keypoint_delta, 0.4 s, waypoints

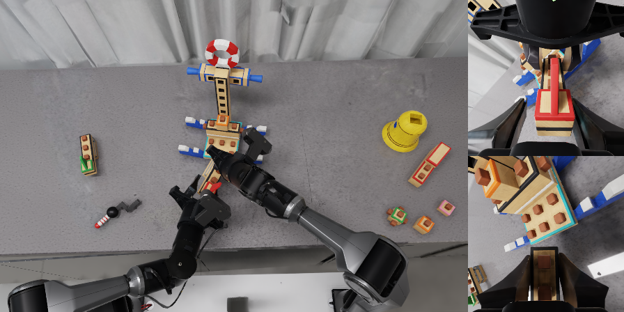R -47 794 350, -34 77 54, 68 59 -42, 31. L -89 787 285, 17 40 90, 67 62 -40, 49. Camera 888, -2 91 42, 100 2 0

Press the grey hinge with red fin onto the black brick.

R494500493517518484475482510 L501498498504506496498501502
